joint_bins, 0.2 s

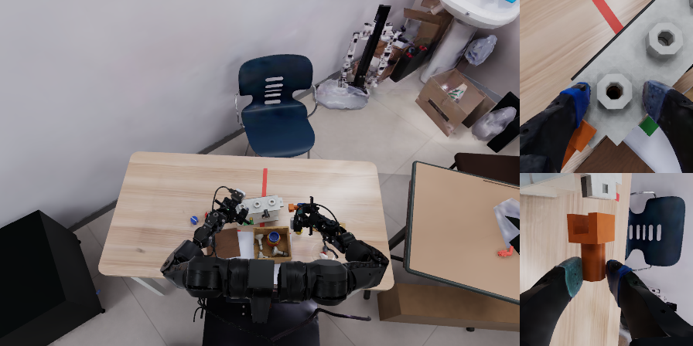R joints 31 52 -68 80 -19 2 3, 358 -127 137, 67 50 -55, 60 7 80, 19. L joints -17 -35 36 89 -37 -5 36, 354 102 134, 60 -39 -70, -54 -84 0, 43. Camera -176 15 1324, 50 2 -86, 4 -100 1

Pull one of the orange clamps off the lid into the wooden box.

124 141 133 165 156 155 93 12 133 118 124 145 124 130 135 123
